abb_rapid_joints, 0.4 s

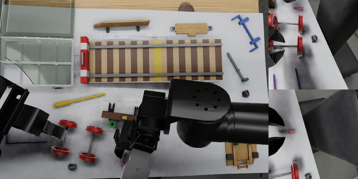R joints -68 -43 99 -125 2 6 76, 162 -43 49, -48 14 -87, 29 96 -1, 22. L joints -43 55 -61 -100 -20 -71 -65, 222 139 51, -37 -40 -83, 22 84 -50, 15. Camera 295 -1 699, 7 -10 -99, -1 -100 9
T_ROB_R: MoveAbsJ [-67.6,-43.5,99.2,-125.2,1.6,5.6,75.5], vmax, fine, tool0;
T_ROB_R: g_MoveTo 22.5;
T_ROB_L: MoveAbsJ [-43.0,54.5,-61.4,-100.4,-20.5,-71.5,-65.3], vmax, fine, tool0;
T_ROB_L: g_MoveTo 14.7;

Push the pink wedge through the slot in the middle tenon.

T_ROB_R: MoveAbsJ [-65.3,-44.1,100.3,-128.5,3.7,10.3,72.9], vmax, fine, tool0;
T_ROB_R: g_MoveTo 23.2;
T_ROB_L: g_MoveTo 15.1;
